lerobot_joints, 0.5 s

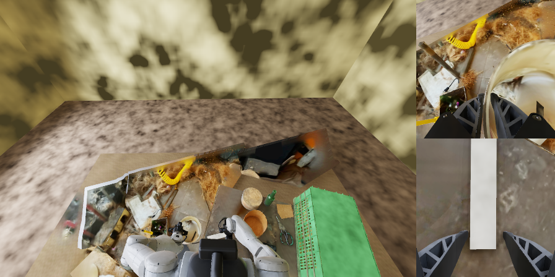R joints -74 -73 42 -58 -44 8 54, 302 -94 16, -4 20 -98, 97 24 1, 52. L joints 60 -43 12 -79 -75 -14 44, 339 283 61, 66 11 -74, -10 -97 -23, 9. Camera -43 20 1444, 70 3 -71, 3 -100 -1
{"right_j1.pos": -73.6, "right_j2.pos": -73.3, "right_j3.pos": 42.0, "right_j4.pos": -57.8, "right_j5.pos": -44.4, "right_j6.pos": 8.1, "right_j7.pos": 54.1, "right_grip.pos": 63, "left_j1.pos": 59.6, "left_j2.pos": -42.8, "left_j3.pos": 12.2, "left_j4.pos": -78.7, "left_j5.pos": -75.5, "left_j6.pos": -13.6, "left_j7.pos": 43.6, "left_grip.pos": 11}

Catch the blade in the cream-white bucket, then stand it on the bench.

{"right_j1.pos": -74.3, "right_j2.pos": -71.7, "right_j3.pos": 42.3, "right_j4.pos": -61.8, "right_j5.pos": -44.1, "right_j6.pos": 9.6, "right_j7.pos": 56.0, "right_grip.pos": 64, "left_j1.pos": 56.8, "left_j2.pos": -39.5, "left_j3.pos": 11.5, "left_j4.pos": -85.2, "left_j5.pos": -75.7, "left_j6.pos": -10.3, "left_j7.pos": 45.9, "left_grip.pos": 0}
